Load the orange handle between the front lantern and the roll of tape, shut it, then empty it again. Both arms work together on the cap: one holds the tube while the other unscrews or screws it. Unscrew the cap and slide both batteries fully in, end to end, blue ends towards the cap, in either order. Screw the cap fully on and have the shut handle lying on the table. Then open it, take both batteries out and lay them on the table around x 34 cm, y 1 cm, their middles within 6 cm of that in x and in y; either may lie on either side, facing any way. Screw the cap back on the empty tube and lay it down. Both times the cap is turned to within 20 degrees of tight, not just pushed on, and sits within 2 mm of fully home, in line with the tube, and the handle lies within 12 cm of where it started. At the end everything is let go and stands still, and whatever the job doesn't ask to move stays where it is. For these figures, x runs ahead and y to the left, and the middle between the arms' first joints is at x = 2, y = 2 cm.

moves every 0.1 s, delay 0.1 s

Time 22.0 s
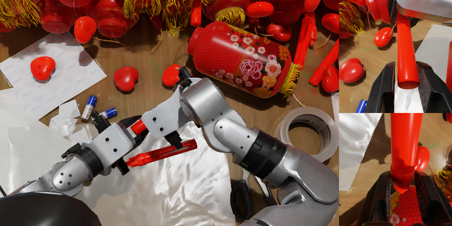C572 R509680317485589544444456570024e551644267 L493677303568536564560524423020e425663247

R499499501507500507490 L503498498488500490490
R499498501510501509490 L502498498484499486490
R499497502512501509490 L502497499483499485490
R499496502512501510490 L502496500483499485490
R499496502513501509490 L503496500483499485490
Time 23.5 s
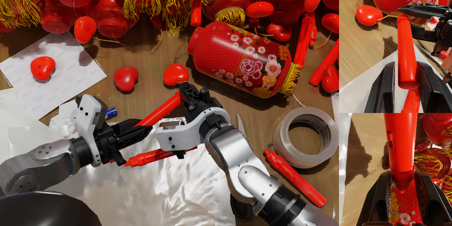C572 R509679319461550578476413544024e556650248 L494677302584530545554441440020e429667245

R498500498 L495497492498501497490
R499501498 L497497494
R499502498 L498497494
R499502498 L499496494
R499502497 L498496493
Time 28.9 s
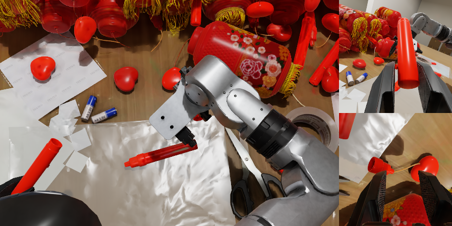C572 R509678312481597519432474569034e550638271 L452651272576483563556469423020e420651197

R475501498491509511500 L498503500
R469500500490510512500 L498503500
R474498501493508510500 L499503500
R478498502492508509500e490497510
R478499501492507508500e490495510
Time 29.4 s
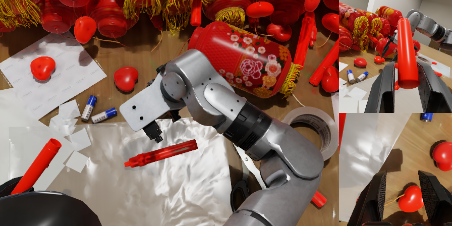C572 R496679311468594509445474579034e544641276 L452652272576484563557468424020e420651197

R474499500491507509500
R484500499493505506500
R488498502495505505500
R487497503496504505500
R485496502496504506500
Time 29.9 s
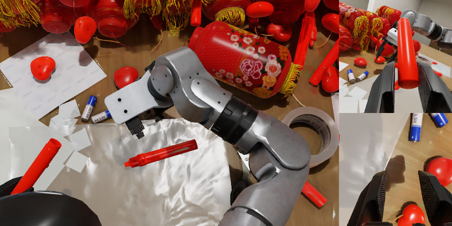C572 R488680310460592502453478585034e540641279 L452652272576484563557468424020e420651197

R488496503496504505500
R490495503497503504500e496494505
R491495504498503503500e497493505
R494496502498502502500
R494497501497502503500
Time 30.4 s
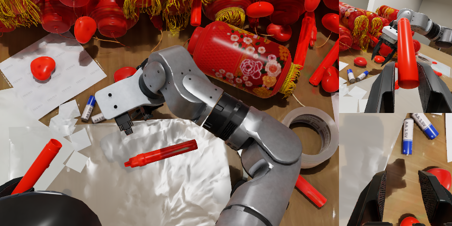C572 R484680310456590499457480588034e538641280 L452652272576485563557468424020e420651197

R492496501498502503500
R492495502498502503500
R494495503499502503500
R496495503
R497494503
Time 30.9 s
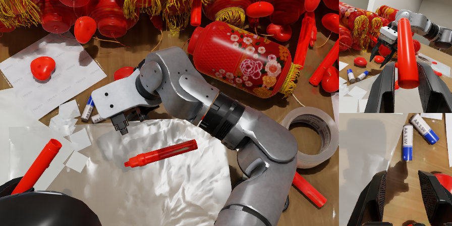C572 R482681310454589498459481589034e537642281 L452652272576485563557468424020e420651197

R498495503
R498495502
R498495502
R498495502
R498495502
R498495502
R498495502
R498495502
R498496502
R499497502
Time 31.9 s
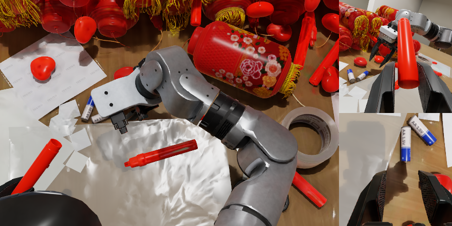C572 R481680310453588498460481590034e537642281 L452652272576485563557468424020e420651197

R499498501
R499498501
R499498501
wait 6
R496507501497500498500
R492514501495500497500
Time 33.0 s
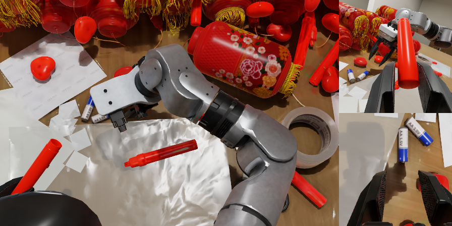C572 R481680310453588498460481590034e536641281 L452652272576485563557468424020e420651197

R491520502494500496500
R494522502494501495500
R493522503494500494500
R494522503494500494500
R497518503497500496500
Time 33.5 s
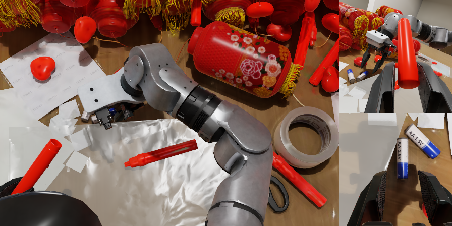C572 R475687310456589489460492591034e528643283 L452652272576485563557468424020e420651197

R500514502499501497500
R501509501
R500508500
R501508499501500498465
R502508499501500498465
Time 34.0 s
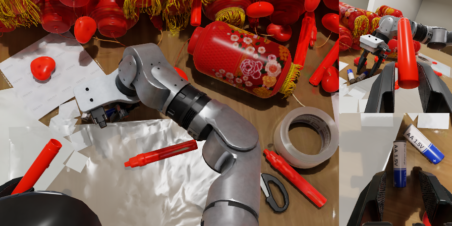C572 R473690311457589486460495591027e524644284 L452652272576485563557468424020e420651197

R504507499500500498479
R504507499500500498487
R504507499500500497487
R504507499500500497487
R504492499506497499490
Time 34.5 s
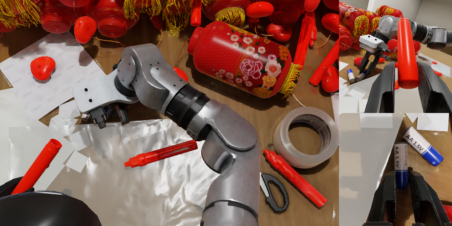C572 R473690311457589487460494591013e525644284 L452652272576485563557468424020e420651197

R504477500512493501490
R501475498512491502490
R503472499513490503490
R509467502516490503490
R508472502514491502490
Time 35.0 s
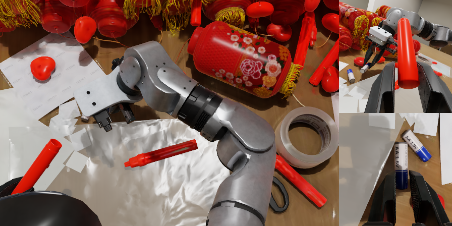C572 R475681311455589496452480586013e530641284 L452652272576485563557468424020e420651197

R511473500514490502490
R518472502515490502490
R517476503513492501490e522485492
R516477501513490501490e520485491
R519474501515490501490
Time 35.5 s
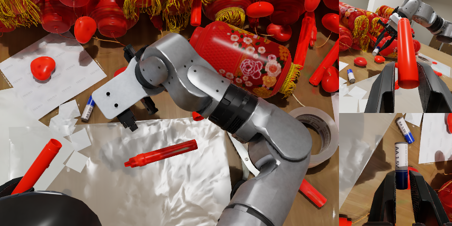C572 R483669314453588510443462573013e540635281 L452652272576485563557468424020e420651197

R516479501513491501490
R513480500511492502490 L511504508
R514480502511492501490 L523508517
R519477503513492500490 L532512522
R511484501509494501490 L525510514
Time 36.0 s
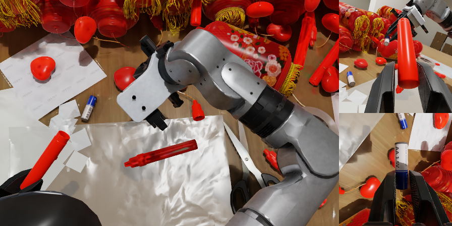C572 R491659315451585521436449557013e548629276 L456654276575484564558468425020e421655200

R512485501509494501490 L525511513
R514482501510494500490 L528512517
R518480502512494499490 L532513520
R513485502509495500490 L525512514
R506492498507496500490 L522511511
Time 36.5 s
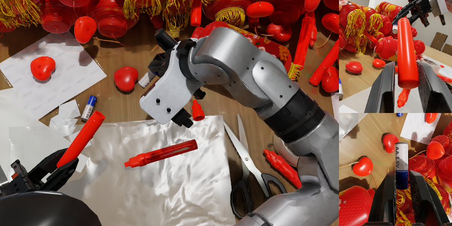C572 R498651316449581530431441541013e553625271 L467658285575484564557468425020e425664209

R501497495506497500490 L520509510
R500499493506497499490 L519507510
R499500495506498499490 L516507508
R500500497505499499490 L513505506
R501501498504499499490 L511504505
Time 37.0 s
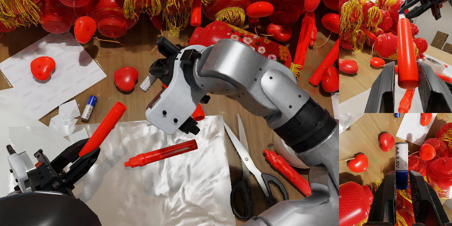C572 R497649313447578533429437532013e555623268 L474661289575485564557467425020e428668214

R502500499 L510502504
R502501500502500500490 L509501503
R502501500502500500490 L509501503
R503502500502500499490 L509501503
R503502499503500499490 L509501503
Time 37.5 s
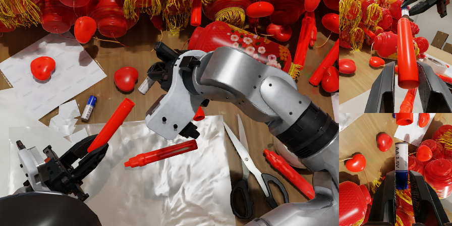C572 R497648312446576535428436528013e556623267 L477662291575485564557467425020e430669217

R503502500 L507500502
R503502500 L505499501
R502501502 L504498500
R503502502 L504497500
R503502502 L504497500
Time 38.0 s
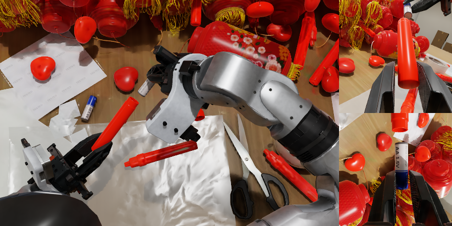C572 R497648312446576536428436526013e556622266 L478663292575486564557466425020e431670218

R503502502 L503497500
R503502502 L503497499
R503502502 L503497499
R503502502 L503497500
R503502502 L503497500
R503502502 L503497499
R503502502 L503497499
R503502502 L503497499
R503502501 L503497499
R502501501 L503497499
L503497499
L503497500
L502498500
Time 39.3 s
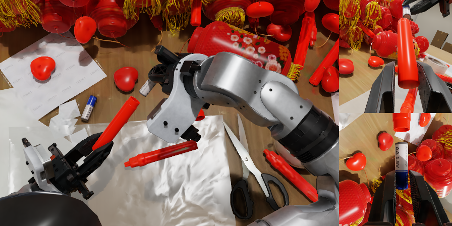C572 R497649312446576537428436526013e556622266 L479663292576485564557467425020e431670218

hold
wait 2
R497503500499498500490
R493506499499497501490
R494506499499497500490
R496506497
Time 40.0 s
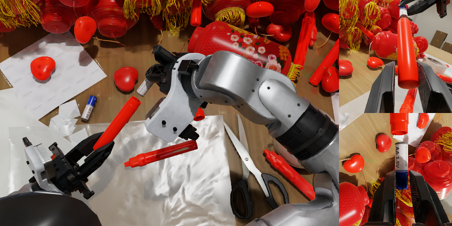C572 R496649312445576535428436525013e556623267 L479663292576485563556467424020e431670218

R496505496
R495504495
R495505494
R495506494
R495506494
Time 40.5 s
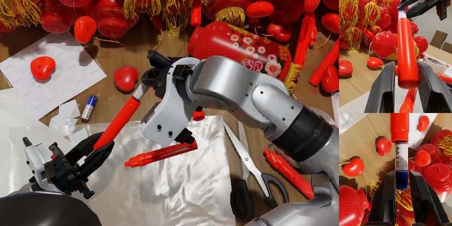C572 R494651311445576535427436525013e555624267 L479663292576485563556467424020e431670218

R497504496
R498503497
R499503498
R499503498
R499502498
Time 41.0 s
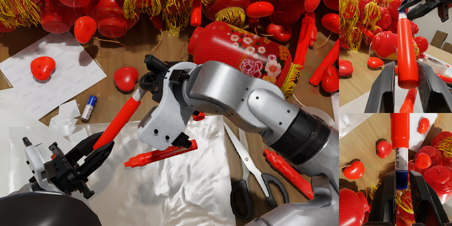C572 R494651310445576535427436525013e556624267 L479663292576485563557467424020e431670218

R499502498
R499502498
R499502498
R499502499
R500502499
R500502499
hold
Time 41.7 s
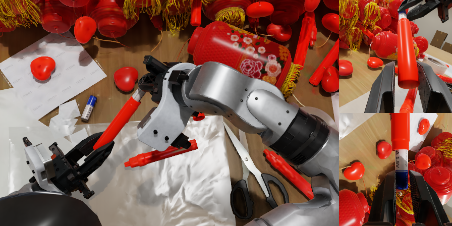C572 R493652309445576535427436525013e555624267 L479663292576485563557467424020e431670218

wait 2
R497504496
R494506492
R492507490501500499490
R491507490
R494505493501500499517
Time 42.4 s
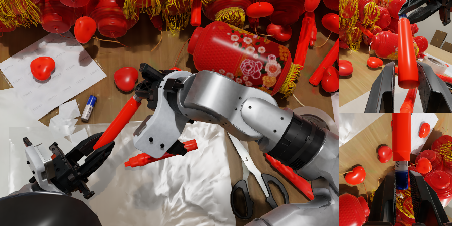C572 R491653307445576535427436525013e556625267 L479663292576485563556467424020e431670218

R497503497500500499517
R499502499500500499513
hold
hold
hold
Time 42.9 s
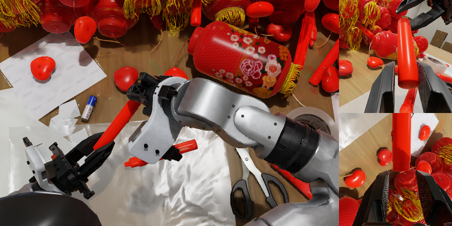C572 R490654306446576536427436524029e555625268 L479663292576485563557467424020e431670218

hold
R506496509497500495500
R513491519494499490500
R503502518493499488500 L488496491
R491518510492500489500 L476491483
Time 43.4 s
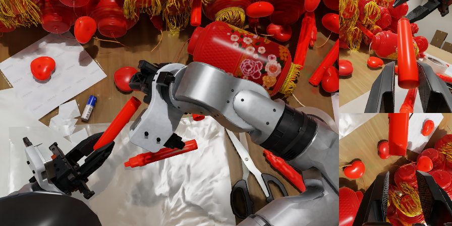C572 R492652310451580534422442524029e552625271 L479663292576486563557467424020e430669217

R483528505493500489500 L468487478
R491519506496502492500 L477487486
R489518506496502492500 L476487486
R485520506496501491500 L472487482
R478524506495500490500 L466486478
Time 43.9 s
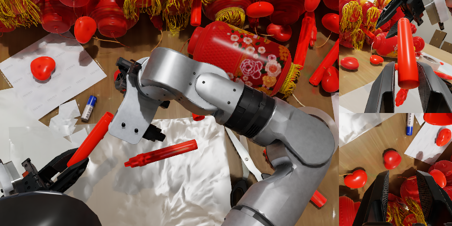C572 R484661311462589525415456527029e543629280 L468659284576486563556467424020e424663209

R489517506497501492500 L476487486
R489517505497501493500e481496510 L475487486
R486518505497500492500e477495511 L472488483
R481521504496499492500 L469489481
R486518504496500493500 L474489486
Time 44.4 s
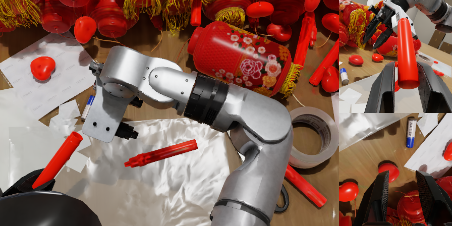C572 R476670313473594519409469528029e531630286 L457655275576485563556467424020e421655200

R489514505497501494500 L484493493
R489511505498500495500 L490497498
R490510505498500495500 L494500500
R492507505499500496500e484492503 L495502500
R494505504499500497500e487491503 L496502501
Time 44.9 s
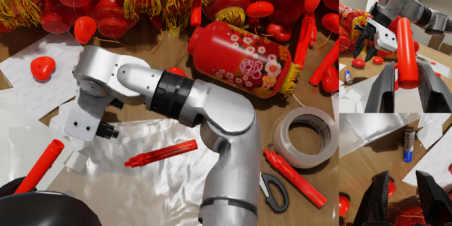C572 R471677314482597514407478530029e521632288 L453652272576483562556468423020e420651197

R494505501 L496502501
R493505499498499499500 L496502501
R493502500 L496503500
R493501501499499499500 L496502500
R493501501 L496502500
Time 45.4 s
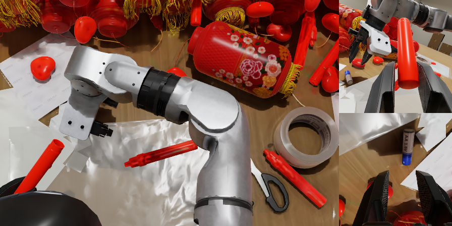C572 R469679315486598514406482530029e517630289 L453652272576483562556468423020e420651197

R494501501499500499500 L496502500
R496499501 L496502500
R497497500 L496502500
R498497500 L497502501
R497497499 L498502501
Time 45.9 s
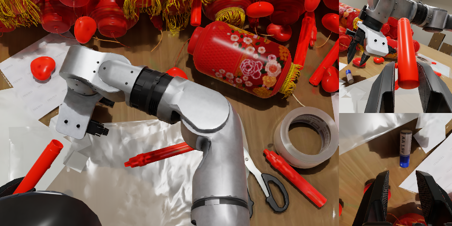C572 R468681315487598513406484531029e515631289 L453652272576484563556468424020e420651197

R497497499
R498497499
R497497499
R497497499
R498497499
R498496499
R497496499
R497497499
R497497500
R496504502500499497500
R496511504501500493500
R496515507502501490500
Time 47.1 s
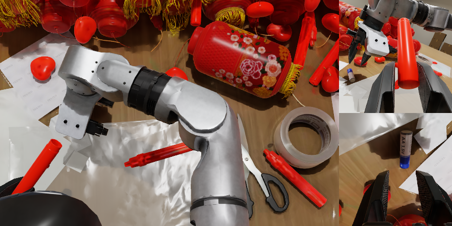C572 R467682315489599512406486531029e513631288 L452653272576485564557468424020e420651197

R499516509502502489500
R500516511503502489500
R501516511503502489500
R502512511503501493500
R504508509502501496500
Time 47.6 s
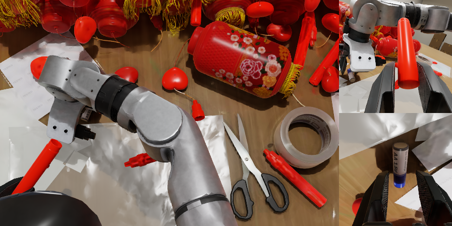C572 R464690316503599513405499531029e500633286 L452653272576485564557468424020e420651197

R505507506
R505508504
R505508502501500499470
R505508501501500499470
R503508498500500499484
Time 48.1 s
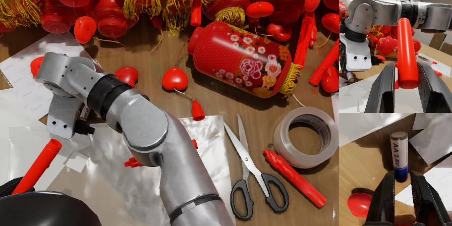C572 R465690319505599515405500532014e497633284 L452653272576485564557468424020e420651197

R503508497499500499487
R503508498499500499487
R503508497499499499487
R503493498505501501490
R503478498510503503490
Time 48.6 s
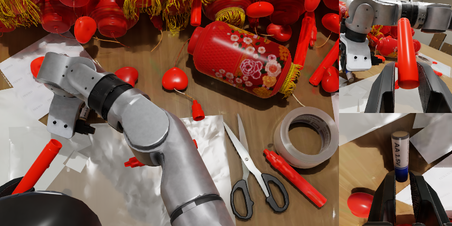C572 R465690319504599516406499533013e498633285 L452653272576485564557468424020e420651197

R499473495511502503490
R500467498513502505490
R507463504515503506490
R509466505514503505490e523479504
R510469504514501506490e523479502
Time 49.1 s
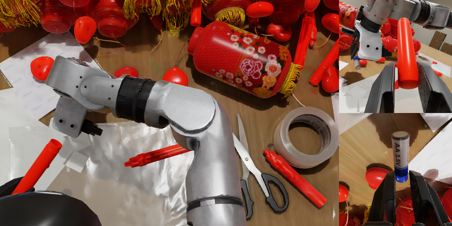C572 R470679321501594533408488538013e512629289 L452653272576485563557468424020e420651197

R518471506514502507490
R518478505511502506490
R515476505512501507490
R519472509514501508490
R518473509514502507490
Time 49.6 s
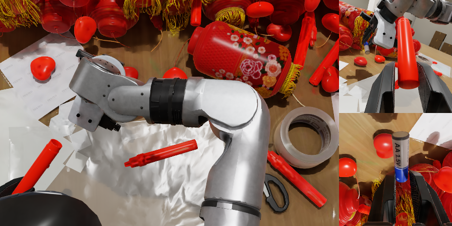C572 R480668324496587549412474540013e524623288 L452653272576485563557468424020e420651198

R515475507513501507490 L508503512
R515475508513501508490 L517506523
R520473510514501508490 L522510530
R517472509514500508490 L523514530497500499490
R518471509514500508490 L524515531497500499490
